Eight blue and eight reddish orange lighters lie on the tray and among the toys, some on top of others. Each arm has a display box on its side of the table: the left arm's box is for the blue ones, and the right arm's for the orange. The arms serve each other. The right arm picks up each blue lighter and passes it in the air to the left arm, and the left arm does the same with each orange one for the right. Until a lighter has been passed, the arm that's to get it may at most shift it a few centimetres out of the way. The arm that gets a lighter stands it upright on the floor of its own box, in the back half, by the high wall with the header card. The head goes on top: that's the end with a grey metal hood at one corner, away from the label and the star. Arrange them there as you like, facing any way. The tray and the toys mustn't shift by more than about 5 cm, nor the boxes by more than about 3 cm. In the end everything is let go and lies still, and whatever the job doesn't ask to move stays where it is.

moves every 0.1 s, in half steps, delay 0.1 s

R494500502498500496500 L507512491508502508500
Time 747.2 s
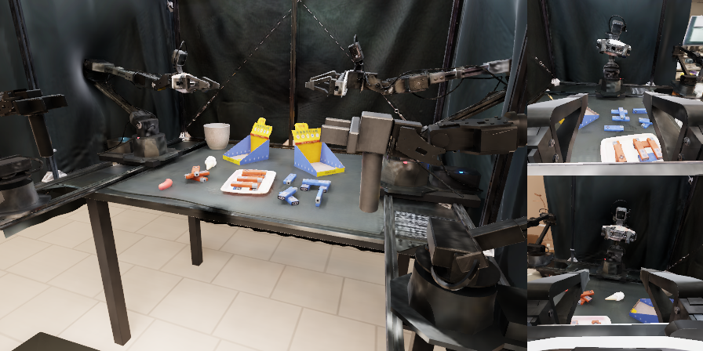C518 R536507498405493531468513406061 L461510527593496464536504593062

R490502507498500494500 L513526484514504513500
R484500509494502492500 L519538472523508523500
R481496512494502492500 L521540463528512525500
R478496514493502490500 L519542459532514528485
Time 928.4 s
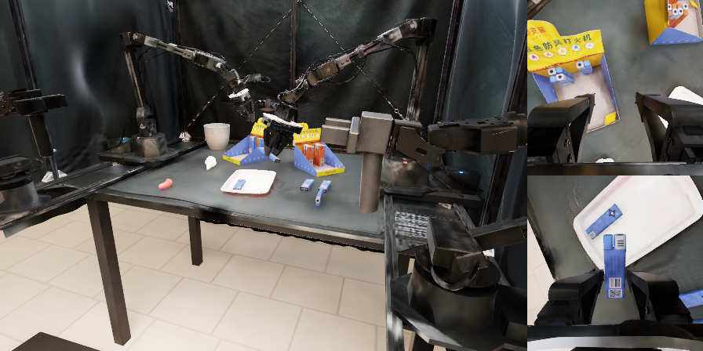C518 R507559479457590502435470430024 L491545556551586508467510594046

R482462545515488520490 L512472447501524487500
R486462554517492519490 L509470441502524484500
R486456558521488524490 L512462436503528481500
R488462547518490521490 L507468447502524484500
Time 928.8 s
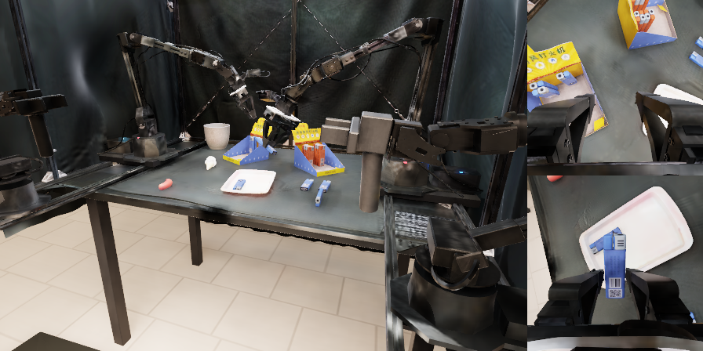C518 R504554486447585506445471422024 L493540548558581502480511597046

R489456555520492520490 L507464440501526482500
R491450559525490522490 L507458430502530480500
R493440570531488526490 L503450416502534475500
R496438576533490525490 L500446410502536475500
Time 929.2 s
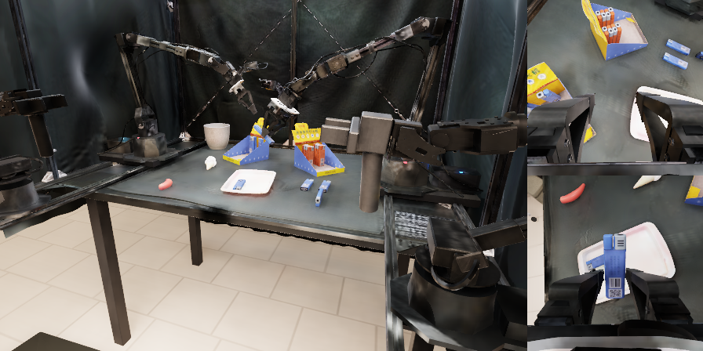C518 R503545496435575513457478413024 L495533535568573492501511599046

R500438574534492522490 L497444412501536473500
R502438571536492522490 L493442414503536472500
R506442563535494520490 L490446422501532473500
R508446558531496517490 L487450429500528476500
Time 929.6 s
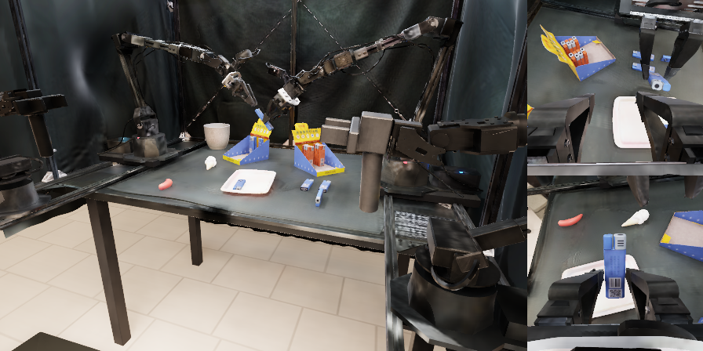C518 R503537506427564522464490407024 L495525523574564480520507598046

R505466537517500510490 L491468458500516485500
R501484522507502506490 L495484478499508494500
R498494510 L497494493
R497494508 L498494494
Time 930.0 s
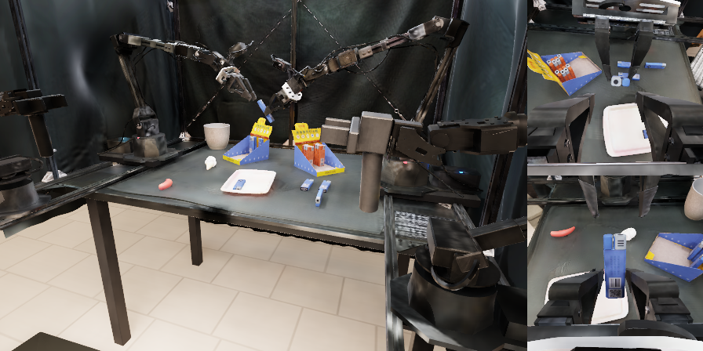C518 R505532511423558527466498406024 L494521517577558473529506596046

R499496507 L498496494
R497496508 L498496494
R499496507 L498496496
R498496505 L498496496
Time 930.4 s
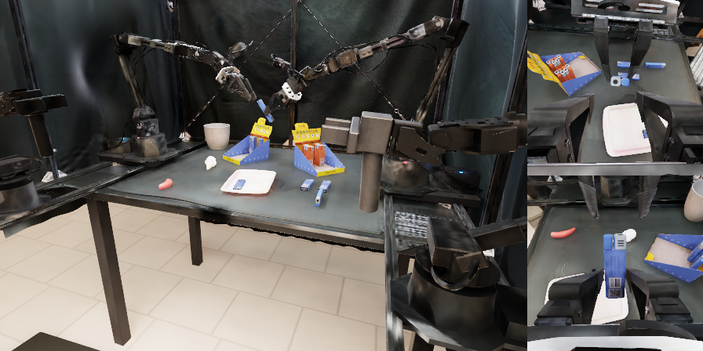C518 R504531511423558527466498406024 L494521516577558473530505595046

R500498504 L498498496
hold
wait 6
R472478510501502497490
R443454520500502496490
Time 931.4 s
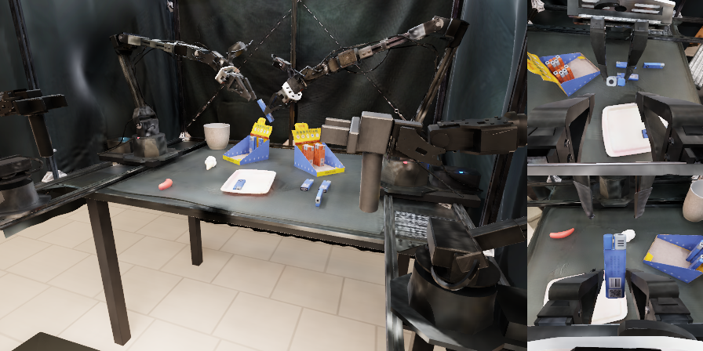C518 R503530513423557528465498406024 L494521516577558473530505595046

R454466515
R477486503
R492496497
R495498493
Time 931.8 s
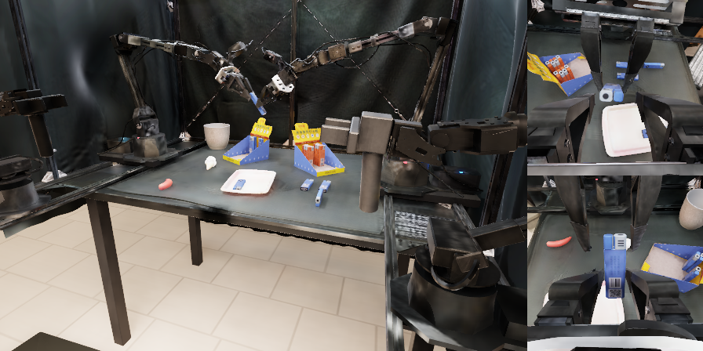C518 R498526515424559529464499407024 L494521516577558473530505595046

R497500493
R498502494
R498500494
R498500494
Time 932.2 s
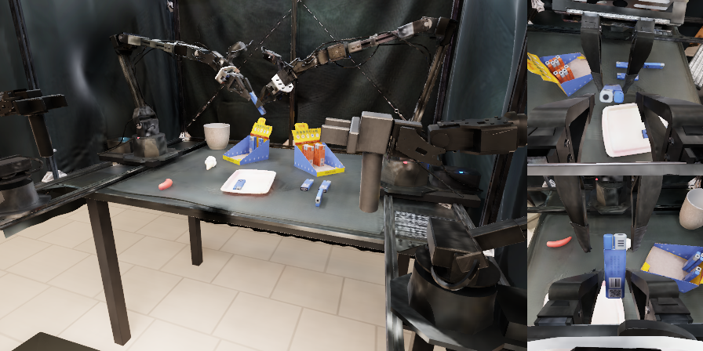C518 R498526515424559529464499407024 L494520516577558473530505595046

R498498496
hold
hold
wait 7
L500500500500500500460
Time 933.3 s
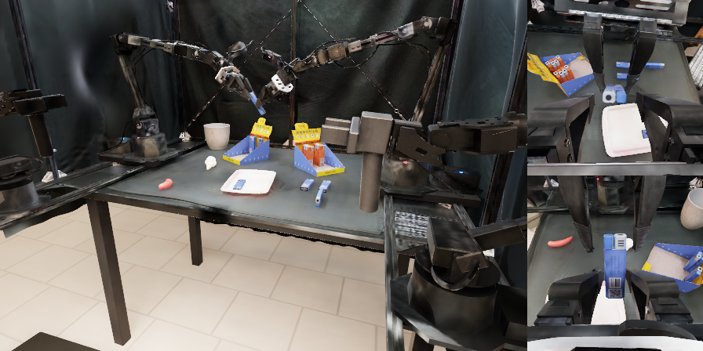C518 R497526515424559528464499407025 L494520516577558473530505595046

L500500500500500500460
L500500500500500500468
L500500500500500500477
L500500500500500500477
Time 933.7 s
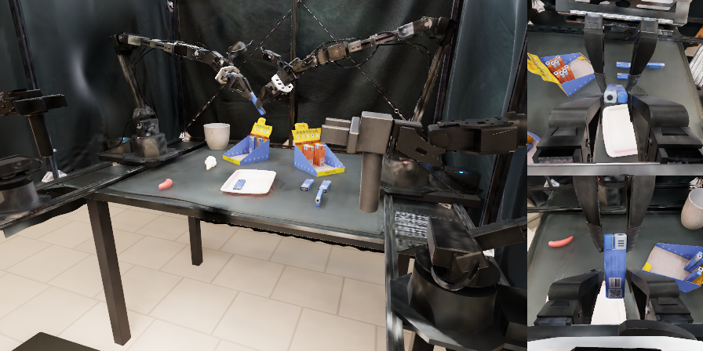C518 R497526514424559528464499407025 L494520516577558473530505595024

L500500500500500500477
R501500502500500500522
R501500502500500500522
R501500502500502500518
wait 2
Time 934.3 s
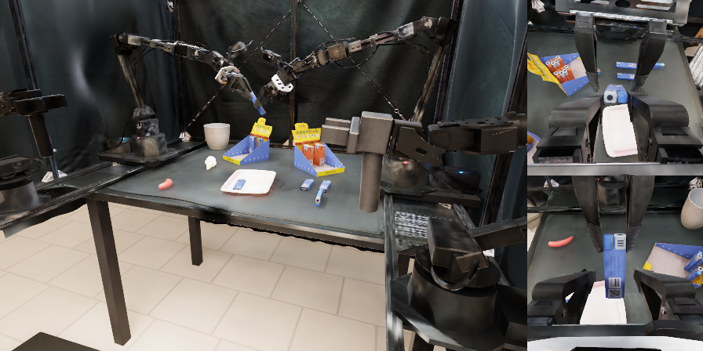C518 R497526515424559528464499407045 L494520516577558473530505595024

hold
hold
R519488489 L486490504
R540476481497500499500 L475482509
R546498471484506494500 L468486522499494507490
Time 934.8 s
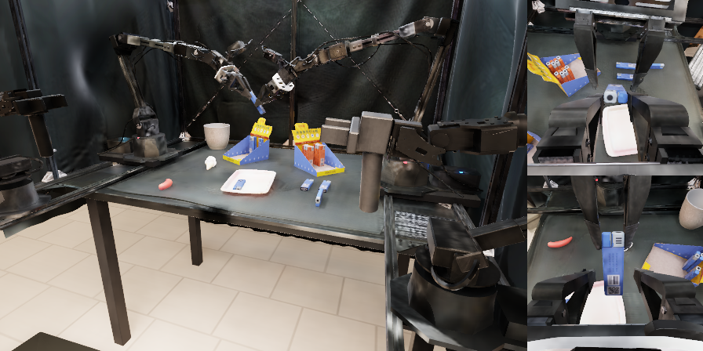C518 R499524514424559529463499407045 L493519516577557472530505595024

R542530466472514490500 L467498534497488514490
R531556467466518486500 L484522544497482519490
R524566465465518485500 L503538551498476520490
R521570469467520484500 L513548555497472523490
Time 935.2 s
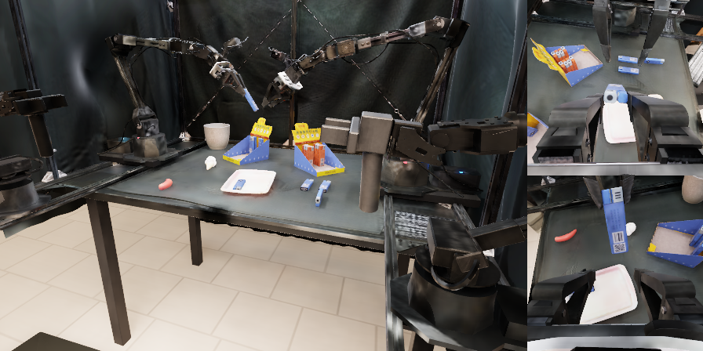C518 R505528509430567525453483413045 L488519521574563477522509597024

R522574471466522482500 L517552554497472523490
R524574470465522480500 L517546554499474522490
R526572469467524479500 L517542554498472520490
R528568468470526480500 L515540555498472520490
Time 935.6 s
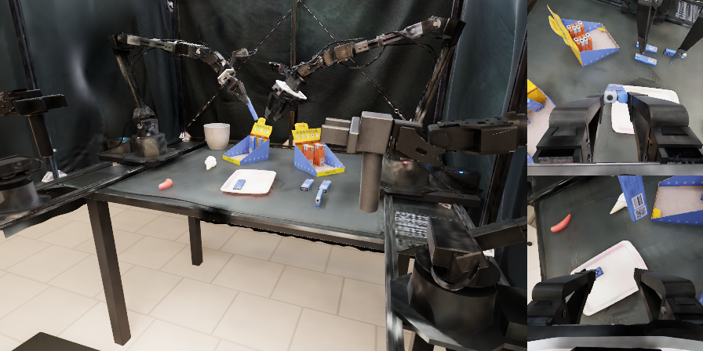C518 R508537505438576520441472425045 L490527528569571485508513599024

R531570467472524480500 L515540555500472520490
R532566469473524479500 L511540556500472520490
R536566471473526477500 L510540554499472518490
R537564471473528477500 L509538555499470518490
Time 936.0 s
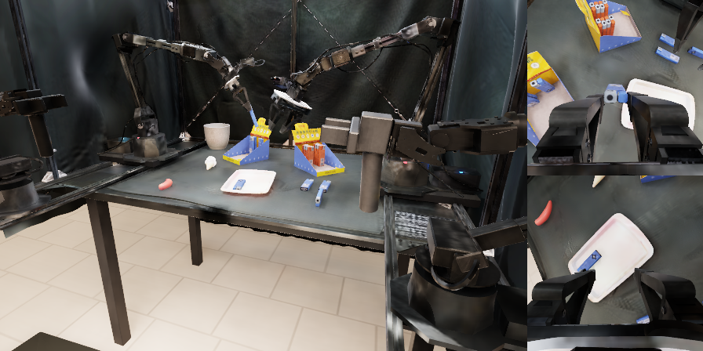C518 R512546500449585515426466442045 L491533536561579495491514599024

R539562470474528476500 L508538558499470518490
R541560469477530477500 L506536559499470518490
R543560468479530476500 L503534558498470516490
R544556470481530476500 L501534558500470515490
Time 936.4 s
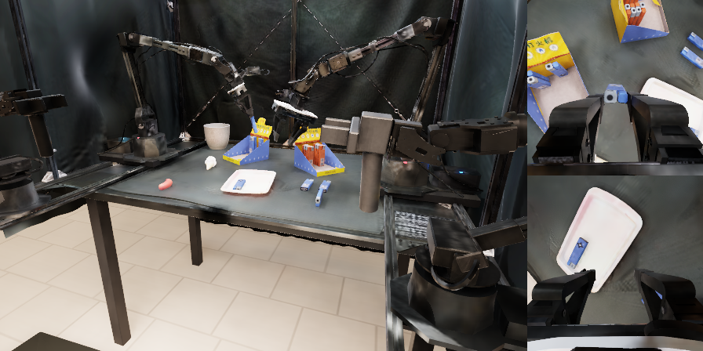C518 R518554495461592510413467464045 L491540544553585503474513596024

R548556470482530473500 L499534559501470517490
R549552472482530473500 L497532558501470517490
R550552470484530472500 L495532559501468517490
R551548471486530473500 L495530559502468514490
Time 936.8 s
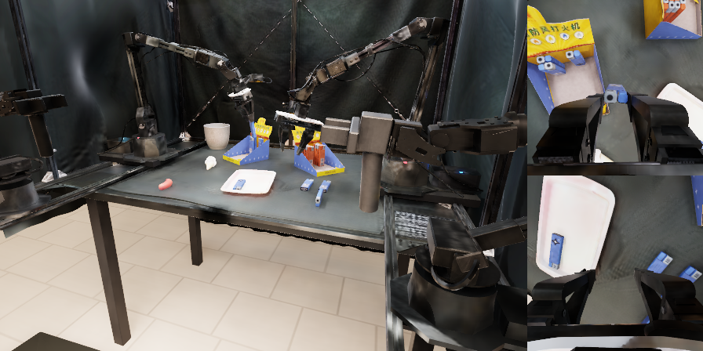C518 R524562491475597506404476487045 L490546552543590511457510590024

R553546472488532472500 L495532559502468514490
R554544474488532472500 L498542562502470514490
R554544474490532472500 L504550564502472514490
R540534483493520479500 L506534550502480510490
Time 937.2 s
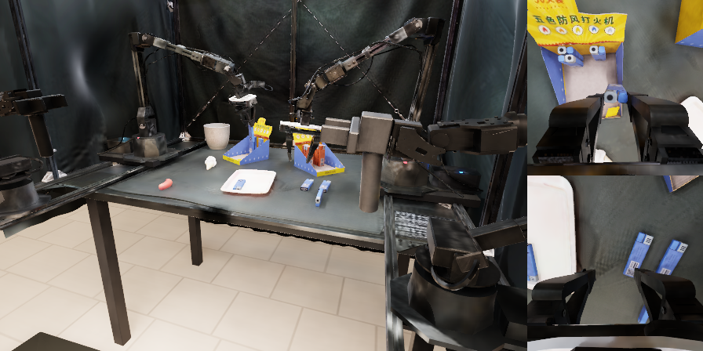C518 R531568487489599502401489510045 L489552560533593518442505581024

R531534486497516484500 L511532541502486506490
R528536490496518486500 L516532532502490504490
R526536491497518488500 L516534532501492502490
R525532491498516490500 L514530531501492502490
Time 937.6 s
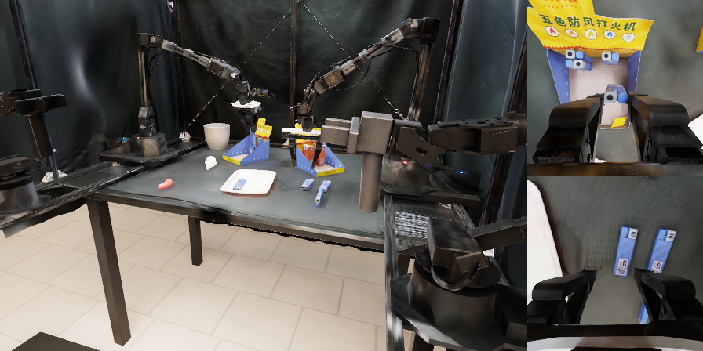C518 R535572485496600500403496524045 L491559566528594520436502577024

R520524496499510492500 L509518525503492501490
R518524497499508492500 L508514518
R518524497499508492500 L508514518
R518526497499508494500 L510514518
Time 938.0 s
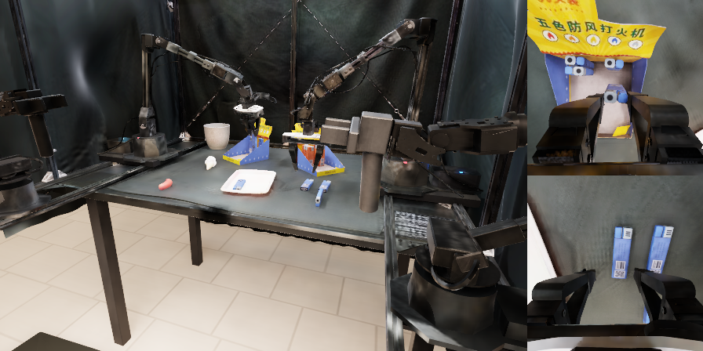C518 R535575484497600500405498531045 L493563568527594521435501576024

R516524497499508494500 L509514520
R518524497499508494500 L509514520
R518524497499508494500 L509514520
R518522497499506494500 L505510517
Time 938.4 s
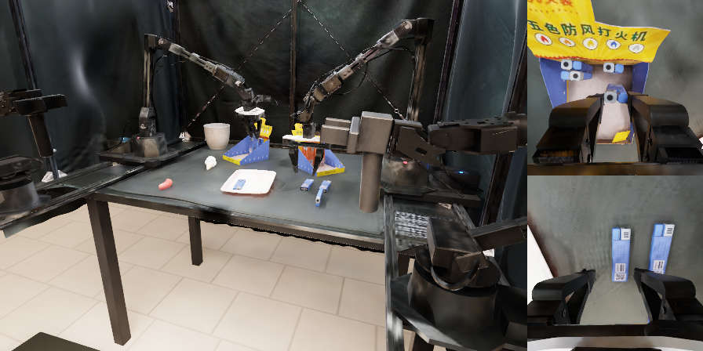C518 R535577484497600500407498537045 L494565569527594521435501576024

R516518497499502494500 L503506516
R516514497499500494500 L502502514
R515512495499498494500 L502500514
R516510497499498494500 L502500514
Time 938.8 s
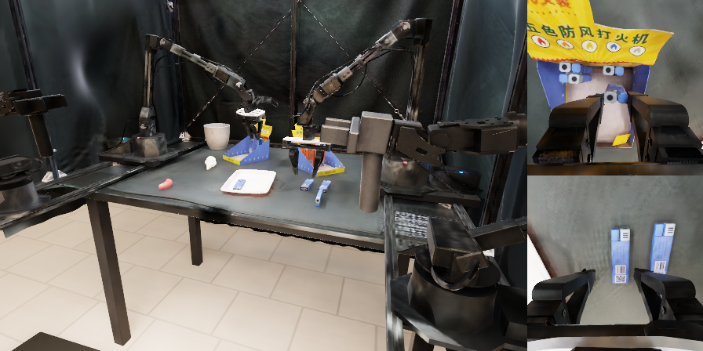C518 R535578484498600500407498538045 L494566569527594521435501576024

R515510495499498494500 L502500514
R515510495499500494500 L498498512
R514508496 L500498504
R511504500
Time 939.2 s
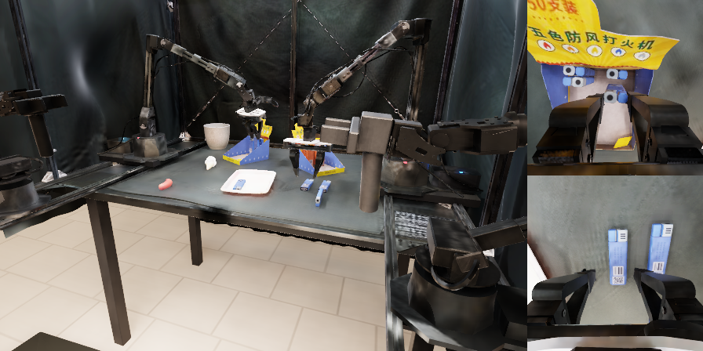C518 R536579484499600500407499538045 L494566571527594522434501575024

R506502499
hold
hold
hold
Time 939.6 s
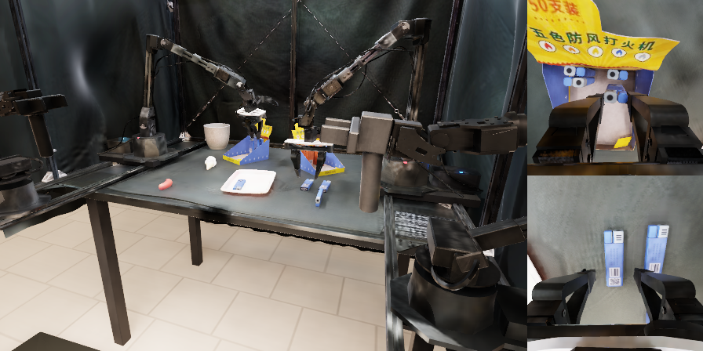C518 R537579484500600500407500538045 L495566571527594522434501575024

hold
R501510502 L503512501
R499518503 L503522503
R499522503 L503526503
R498516501 L502518504497502499490
R499514503 L499514503
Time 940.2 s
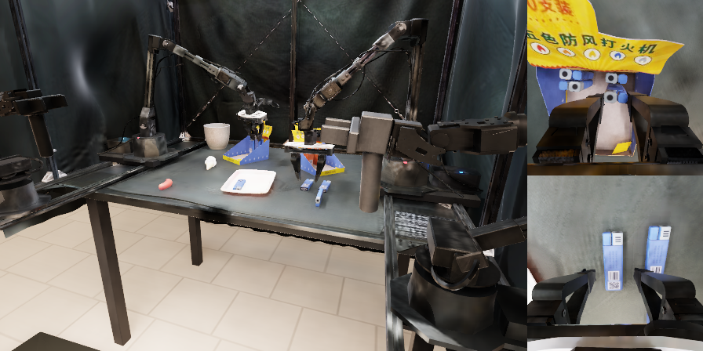C518 R538582484501600500407501538045 L496568571528594522434502575024

R499514503 L496514502
R499516503 L496516500
R499518503 L496516502
R499516503 L496514502
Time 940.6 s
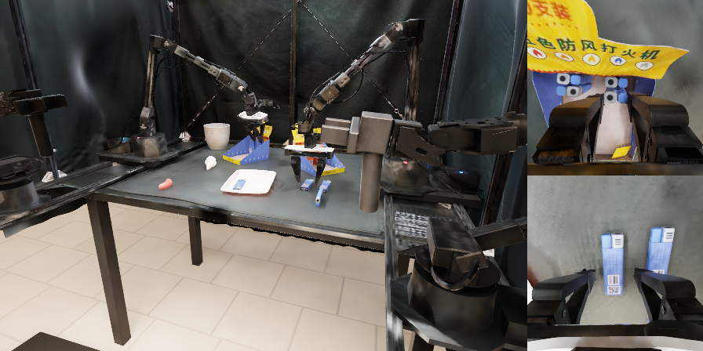C518 R538585484501600500407501538045 L497570572528594521433503575024

R499508503 L496510502
R499504503 L496508500
L497504497
L495504498
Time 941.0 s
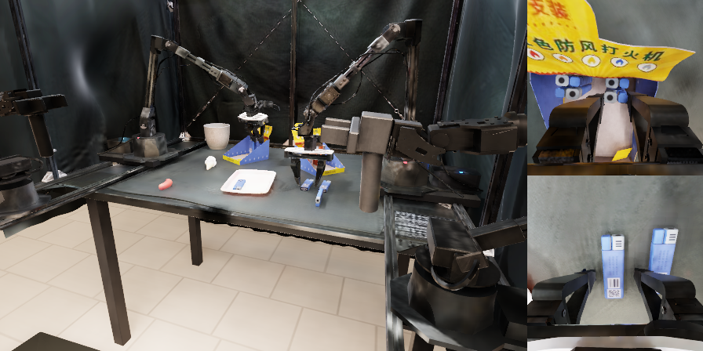C518 R538586484501600500407501538045 L497570572528594521434502575024

L495506498
L495504498
L495504498
L497504497
L497502499
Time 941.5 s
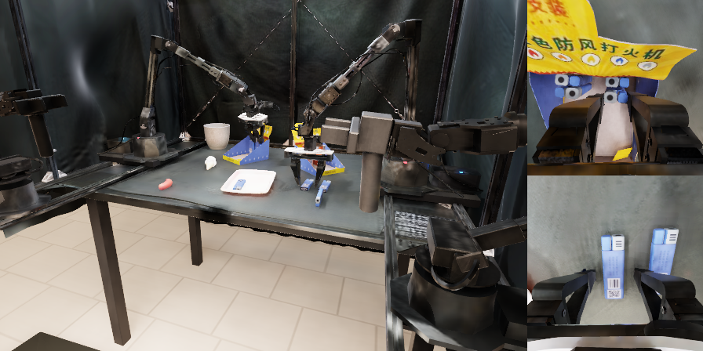C518 R537586484501600500407501538045 L496571572527594521434502575024

hold
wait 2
R498498501500500500460 L499500498500500500514
R500500500500500500460 L499500498500500500513
R500500500500500500468 L500500500500498500511
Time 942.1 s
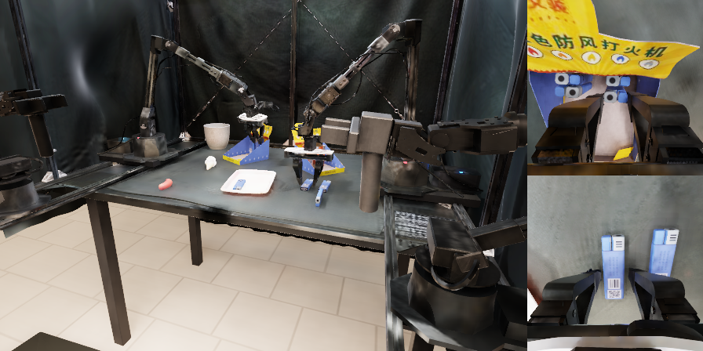C518 R537586484501600500407501537025 L496571572527594521434502575034

R497500499500500500476
R500500500500500500476
R500500500500500500476
hold
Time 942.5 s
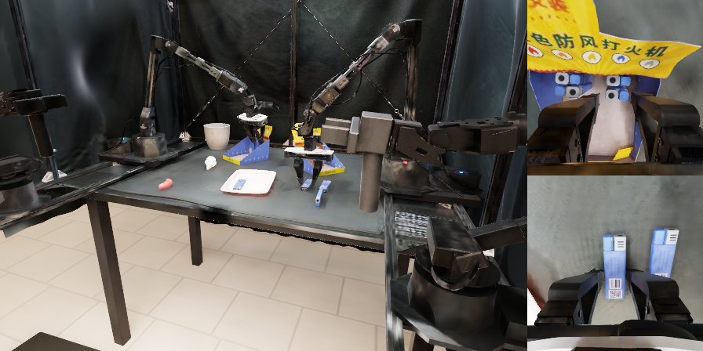C518 R537586484501600500407501537025 L496571572527594521434502575035

R500476500 L499484498
R498452501 L496468495
R482428508502492510490 L491448489
R467418514504486520490 L490428482
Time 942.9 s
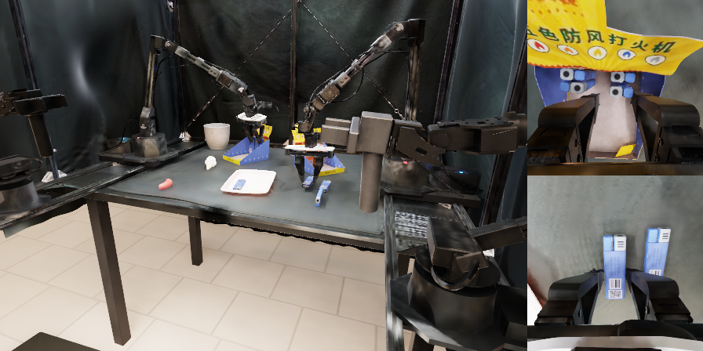C518 R538582484501600500407502537025 L494570572524595522433500574035

R452432521507480527490 L485418471499504494511
R446446526509476531490 L478416464499506494511
R455464522507482525490 L483436470499506494507
R453462523509482526490 L493446459500516489500
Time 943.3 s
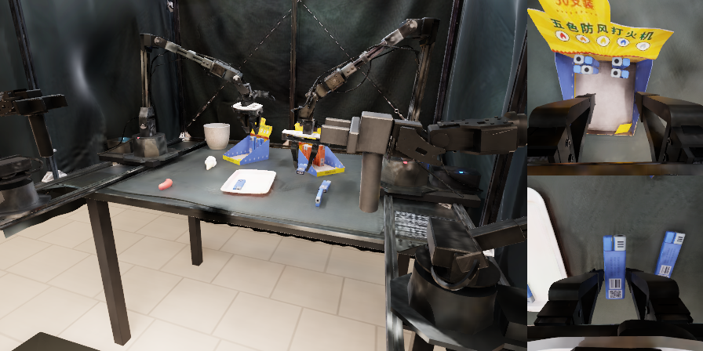C518 R532573487489599502404488524025 L491559568526594521433502574045

R446456526511478530490 L499450448499524487500
R440448533515474535490 L507454436499532483500
R439444535518474536490 L514458433499536483500
R442438536520476535490 L517462434498536481500
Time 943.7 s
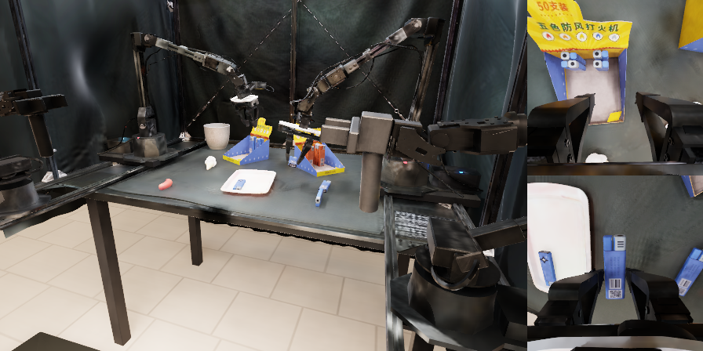C518 R525568491473596505404472509025 L491551560535592517445506583046

R442434536522476536490 L518462436500536480500
R445430539524476535490 L515462435499536478500
R448426540526476535490 L513460434499536478500
R449422539528478534490 L511458434501534478500
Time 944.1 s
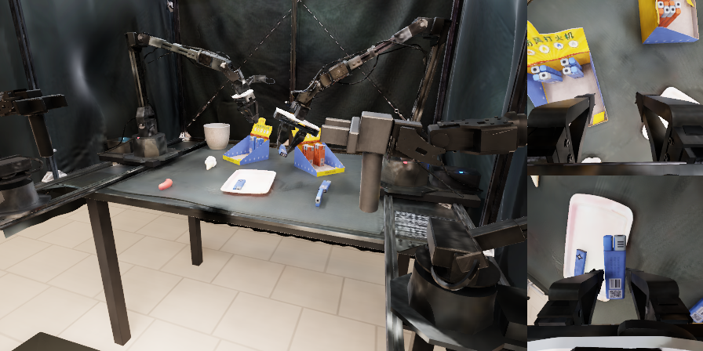C518 R517559497454588511411456489025 L494545550548587508465511593046

R452420540530480533490 L509456435501534478500
R457416541531480532490 L506456434501534478500
R459414542533482531490 L504456435500534476500
R464410542535484531490 L502452434502534475500
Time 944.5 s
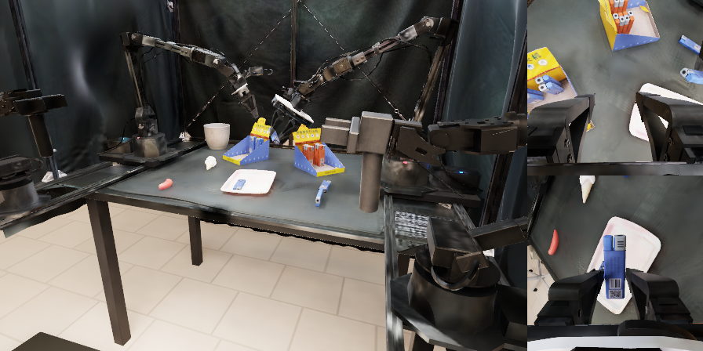C518 R510549503439577518422446468025 L496539539559581498486513598046

R466408541537484530490 L499452433502534475500
R472412536533486527490 L497452432502532475500
R476416535531490526490 L495450433502532475500
R484440522543476510490 L494452441502528475500
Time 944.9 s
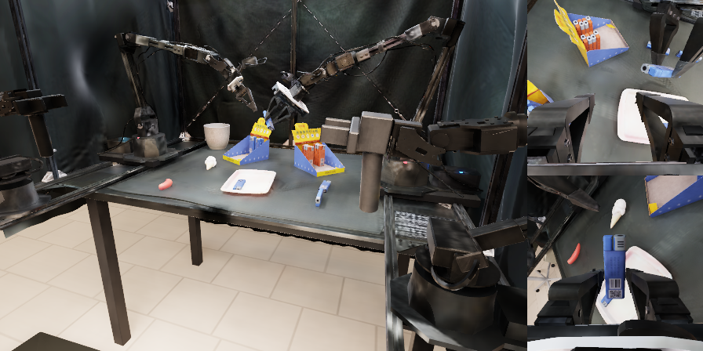C518 R506536510426562525435445448025 L496530527570570485510511599046

R488460512555464496490 L493460453500522480500
R491472504552462490490 L493468464500518485500
R490474502544468492490 L494474470501514487500
R490474502537474495490 L495480474500512489500
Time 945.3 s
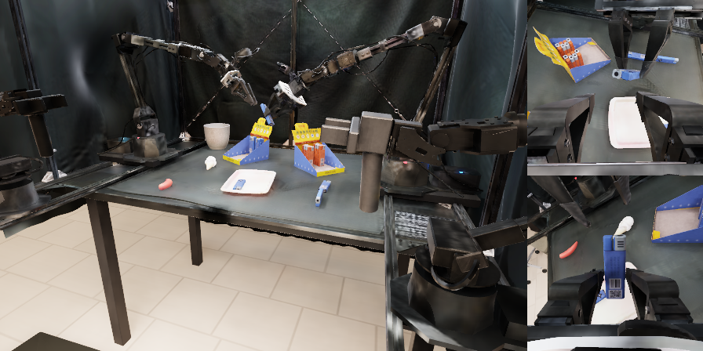C518 R505534512425560527446466423024 L495525522574564479521508597046

R491476500532478497490 L496482476500510491500
R490476498529480496490 L496484480500508491500
R490478498527480497490 L494484481500508491500
R489478496527478497490 L496484480500508491500
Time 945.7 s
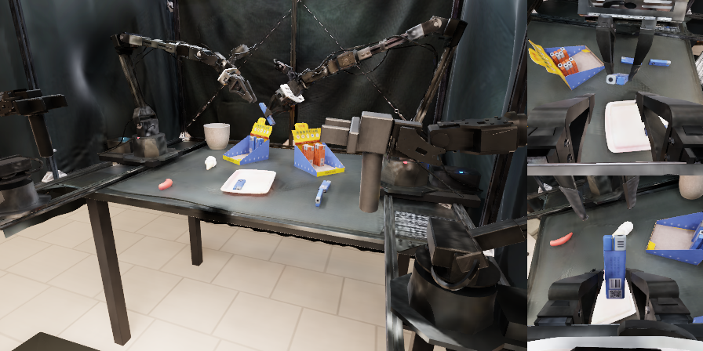C518 R505534513425560528456485412024 L494522519576561476526507596046

R489476496525480498490 L497484482500508491500
R489478496516488502490 L496490486499506494500
R489476496509494505490 L498494490
R489478496502498506490 L498496494
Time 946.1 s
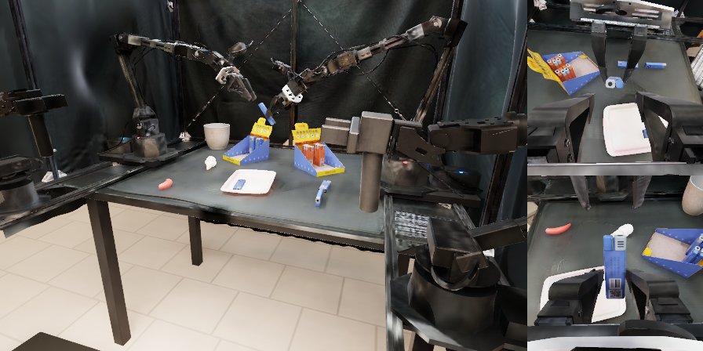C518 R505534513425560528464498407024 L494521517577558473529506596046

R489480494502498506490 L498496494
R489478496502498506490 L499496492
R489478496501498506490 L499496494
R492482497 L499498494
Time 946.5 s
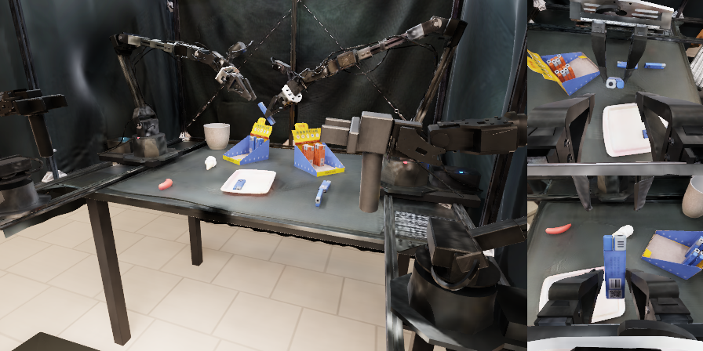C518 R505533512424559528465499406024 L494521517577558473529506596046

R495490498
R497492499
R497496499
hold
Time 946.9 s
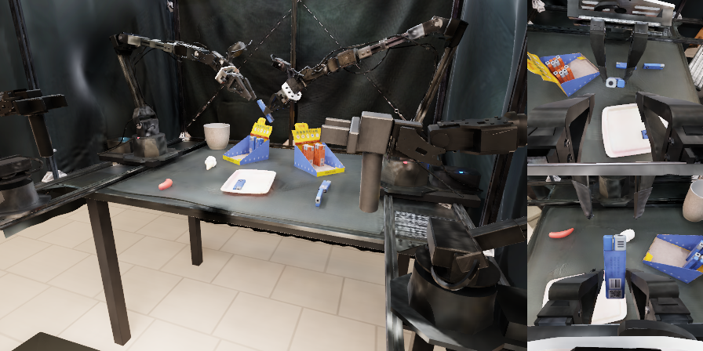C518 R504531512423557527465498406024 L494520516577557473530506595046

hold
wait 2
R474478511498502496490
R445456519497502493490
R457468516497502493490
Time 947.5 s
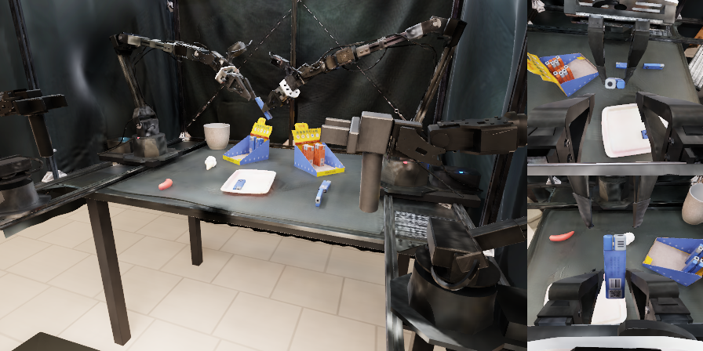C518 R500527514424558527465498406024 L494520516577557473530506595046

R481490506499500494490
R496502502
R497506499
R498506501
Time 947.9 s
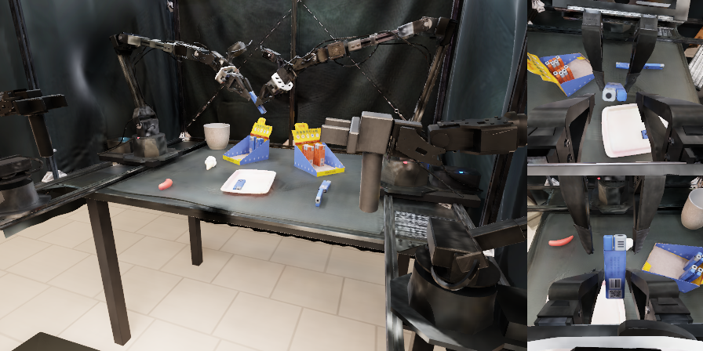C518 R497525515425560527465499406024 L494520516577557473530506595046

R499506498
R499506498
hold
hold
